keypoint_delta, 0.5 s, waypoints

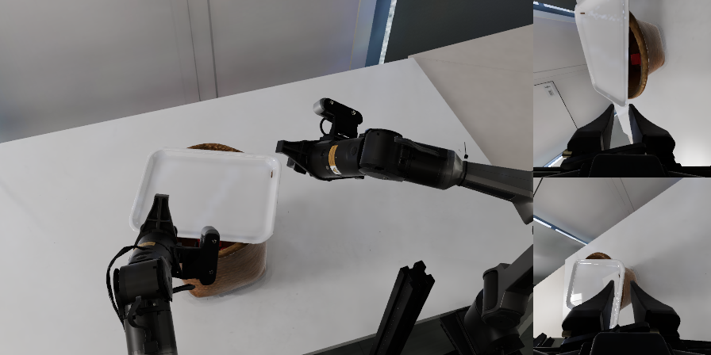R 57 788 647, -46 71 53, 86 51 6, 26. L -170 796 494, -8 69 72, -13 71 -69, 26. Camera 1111, 0 79 61, 100 0 0

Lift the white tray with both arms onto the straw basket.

R502498499495498497502504494 L498503500499508488496504497
